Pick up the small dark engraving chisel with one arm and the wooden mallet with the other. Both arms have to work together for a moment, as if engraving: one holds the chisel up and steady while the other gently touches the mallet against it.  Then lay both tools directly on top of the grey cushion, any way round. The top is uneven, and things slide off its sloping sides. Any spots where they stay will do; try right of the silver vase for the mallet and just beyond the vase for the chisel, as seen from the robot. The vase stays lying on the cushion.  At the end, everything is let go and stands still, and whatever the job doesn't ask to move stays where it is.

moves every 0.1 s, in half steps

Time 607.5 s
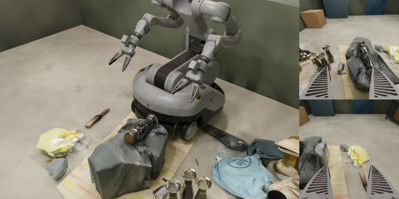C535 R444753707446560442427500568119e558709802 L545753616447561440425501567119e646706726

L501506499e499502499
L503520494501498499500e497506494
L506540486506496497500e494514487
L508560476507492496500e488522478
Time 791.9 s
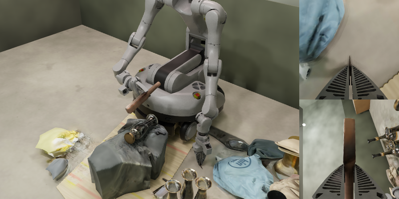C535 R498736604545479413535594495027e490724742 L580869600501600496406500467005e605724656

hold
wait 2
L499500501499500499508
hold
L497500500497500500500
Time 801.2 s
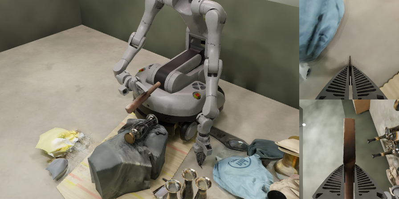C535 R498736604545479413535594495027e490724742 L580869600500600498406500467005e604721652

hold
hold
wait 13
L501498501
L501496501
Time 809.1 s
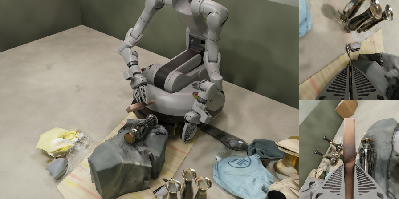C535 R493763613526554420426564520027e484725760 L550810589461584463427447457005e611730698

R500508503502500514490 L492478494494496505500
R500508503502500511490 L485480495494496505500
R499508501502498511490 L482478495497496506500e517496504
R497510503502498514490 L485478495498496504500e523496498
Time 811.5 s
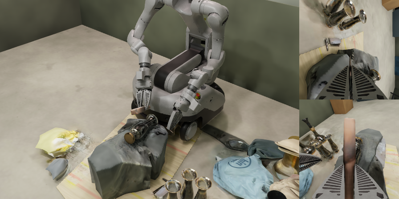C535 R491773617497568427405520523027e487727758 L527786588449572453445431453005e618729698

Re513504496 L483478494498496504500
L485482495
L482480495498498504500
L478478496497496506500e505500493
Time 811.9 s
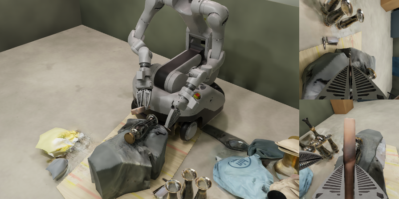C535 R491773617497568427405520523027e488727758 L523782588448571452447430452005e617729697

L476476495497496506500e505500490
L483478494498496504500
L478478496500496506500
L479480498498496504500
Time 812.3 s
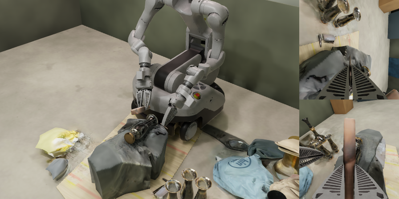C535 R491773617497568427405520523027e488727758 L519779588447569451451428452005e617729697

L482480495498496504500e500500492
L480478493498496504500e503500489
L480478493498496504500
L476476495497498506500
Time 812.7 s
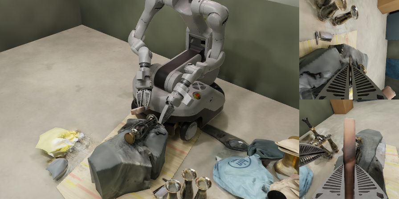C535 R491773617497568427405520523027e488727758 L514775588445567450454426451005e616730696

L479476495497496506500
Re511504498 L482478492498496504500
Re511504498 L482478492498496504500e498502489
R504502502 L480478493498496504500e501500486
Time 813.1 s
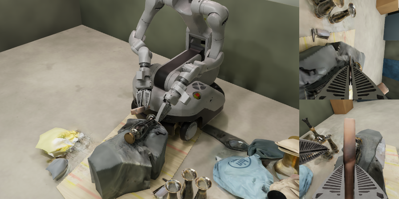C535 R491773617496568427405520523027e490727758 L510772588444565449457425450005e614730695

L480478493497496506500
L478474493497496506500
L478474493497496506500
L482478492
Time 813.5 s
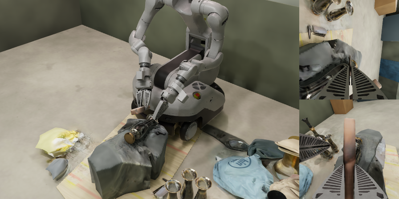C535 R491773617497568427405520523027e489727758 L506768588443563447461423450005e612730695

L482478492497496503500e495502486
L480478493497496503500e495502486
L485478489497496503500
L485478492498496504500
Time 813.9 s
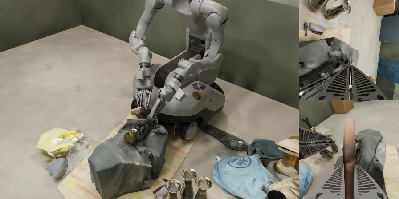C535 R491773617497568427405520523027e490727758 L502765588442561446464421450005e611731693

L485480492
L486484494497496503500
L489484494e499500490
L492488494e505500487
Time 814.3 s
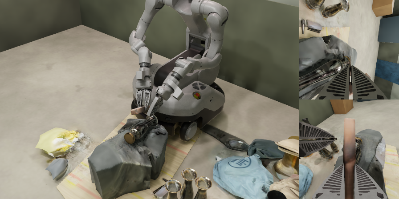C535 R491773617497568427405520523027e490728758 L499762588442560445466421450005e609731693

L495488491497498503500
Re511504498 L490488495
Re511504498 L489488497
R507502502 L490490498500498503500
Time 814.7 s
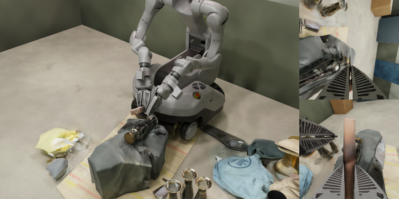C535 R491773617496568427405520523027e491728757 L497760588441559444467420450005e608731692

L493492495
L495492494
L495490494499498501500
L496492496e503500489
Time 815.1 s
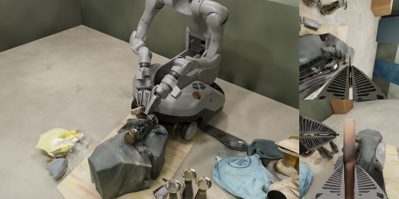C535 R491773617497568427405520523027e491728758 L495759588441558444468420450005e607731691

L495492494e505500487
L495490494499496501500
L493492495
L495492494
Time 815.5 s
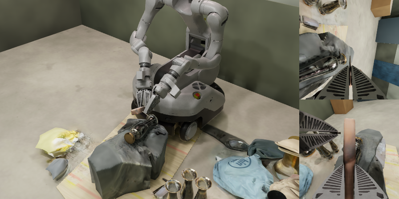C535 R491773617497568427405520523027e491728758 L494758588441558444469419449005e607731690

L495490494499498501500
L496492496
L497492494
L497494494
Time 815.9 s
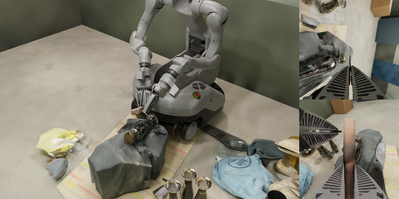C535 R491773617497568427405520523027e491728758 L493757588440557444470419449005e606731690

L500496494e507500493
L503498494e507500493
L503498494
hold
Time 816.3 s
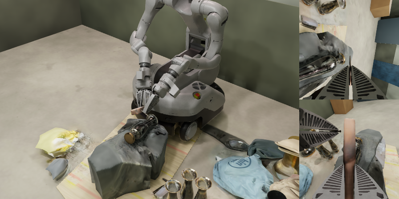C535 R491773617497568427405520523027e491728757 L493757588441557443470419450005e607731689

hold
R504498499
R509498498
R509498498
R510500499
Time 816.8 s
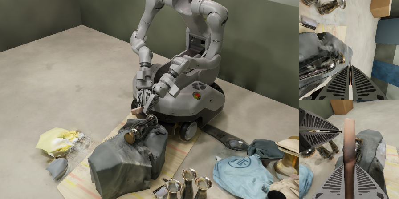C535 R492772616496568427405520523027e492728757 L493757587441557443470419450005e606731689

R513502499
R513502499
R511502501
R508504500
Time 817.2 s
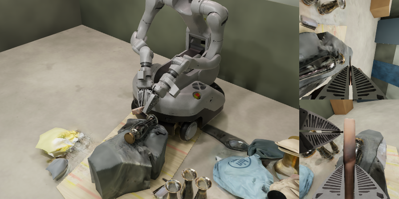C535 R493772616496568427405520523027e493728756 L493757587441557443470419450005e607731689

R510504502
R507504502
R507502502
R507502502e516504497
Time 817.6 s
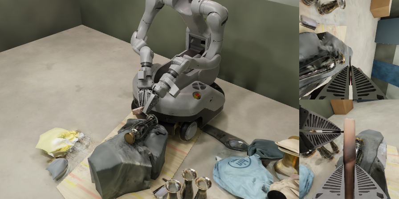C535 R493772616496568427405520523027e493728756 L493757587441557443470419450005e607731689

R508502500e516504497
R510502502
R508502500
R508502500
R508502500
R508502500
R506502500
R506502500
R506502500
R506500500
R506500500
R506500500
R506500500
R506500500
R506500500
R506500500
R504500502
R504500502
R506500500
R506500500
R507500499
R507500499
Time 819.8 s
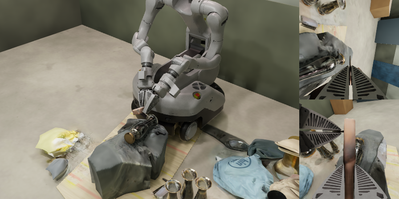C535 R494772616496568427405519524027e495729756 L493757587441557443470419450005e607731689

R507500499
R507500499
R506500500
R506500500
R506500500
R506500500
R506500500
R506500500
R506500500
R506500500
R506500500
R506500500
R506500500
R506500500
R506500500
R493502501503502500490
R481504503506506500490
R470504503507508499490
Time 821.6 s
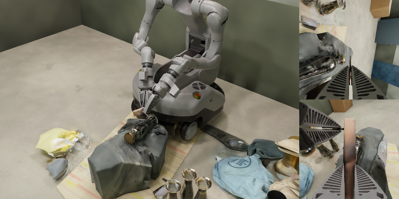C535 R494773617496571429405520525027e496729754 L493757587441557443470419450005e607731689

R455500498506510500490
R452500498506510503490
R455504492507514505490
R455506487508516503490
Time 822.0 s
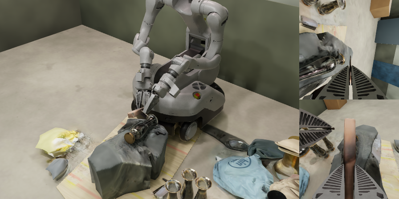C535 R489776617491574434407518533027e498728750 L493757587441557443470419450005e607731689

R458504484510518502490
R458504484511518503490e535490444
R469500487507512502490e530492459
R474502486507512502490
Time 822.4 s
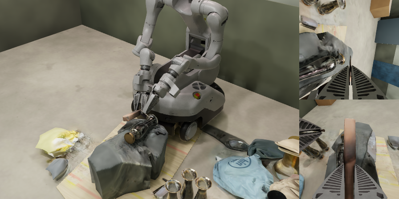C535 R485778615485579440411515542027e504726740 L493757587441557443470419450005e607731689

R464508487510516502490
R461508484510516502490
R461508481510516502490
R474506486507512502490
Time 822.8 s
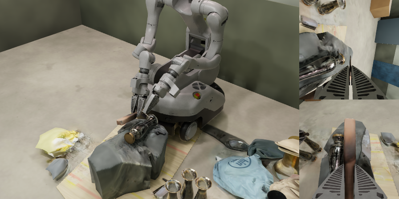C535 R480781612480583447415512551027e510723731 L493757587441557443470419450005e607731689

R484508488506510500490
R472514490507512502490
R471516489508512503490
R472512487506512503490
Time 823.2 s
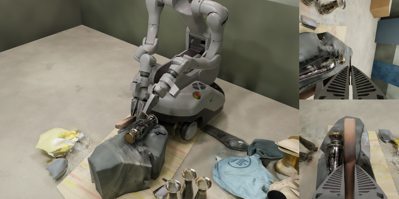C535 R479785610477585453418509556027e514719725 L493757587441557443470419450005e607731689

R471508489504512502490
R469508490506512503490
R472506490504510502490
R478504493501508501490
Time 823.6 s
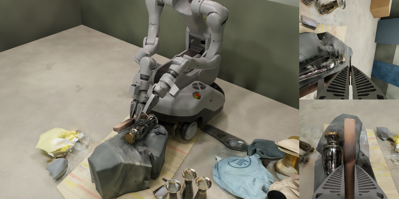C535 R477787608475587457421507560027e515716721 L493757587441557443470419450005e607731689

R475506496500506503490
R478508496503506503490
R478506496503504503490
R479502495
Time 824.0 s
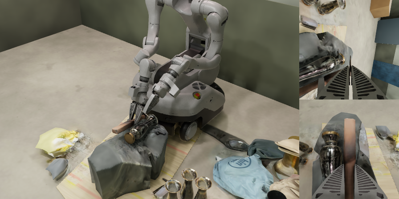C535 R476790607475587459421507562027e515715719 L493757587441557443470419450005e607731689

R479502495500506503490
R479504498501506504490e508492490
R480502496
R485506498
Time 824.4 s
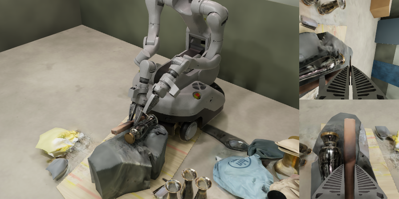C535 R475791607474587459422506562027e515714718 L493757587441557443470419450005e607731689

R482508501501504501490
R477504499503506503490
R479502498503506503490
R478502496500506503490
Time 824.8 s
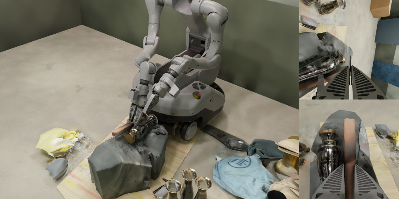C535 R475793606474588461423505563027e515713717 L493757587441557443470419450005e607731689

R476502497
R477502499
R479500500
R480496499e503494492
